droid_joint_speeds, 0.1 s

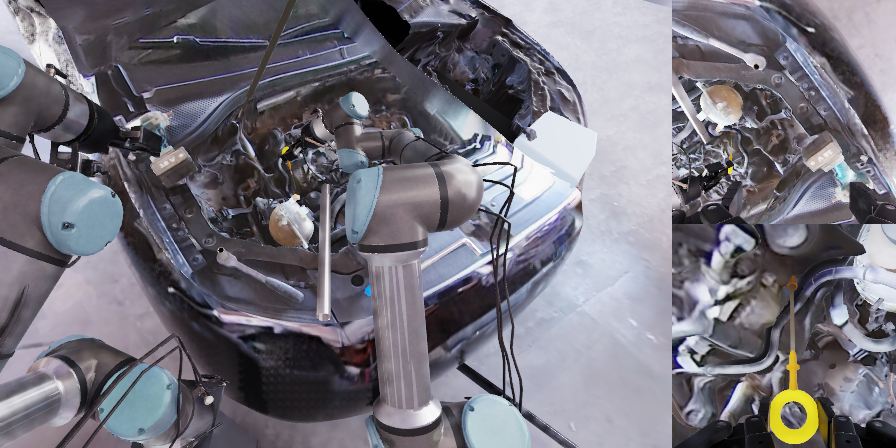R joints 102 -39 71 -142 -53 -48, 746 169 64, 14 65 -75, -93 34 12, 41. L joints 72 -127 112 -103 -81 -17, 372 363 425, 50 1 -86, -2 100 0, 88. Camera -101 -27 925, 57 3 -82, 8 -100 2

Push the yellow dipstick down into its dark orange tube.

[0.03, 0.07, -0.01, 0.06, -0.14, -0.06, 0.99, 0.00, 0.00, 0.00, 0.00, 0.00, 0.00, 0.00]
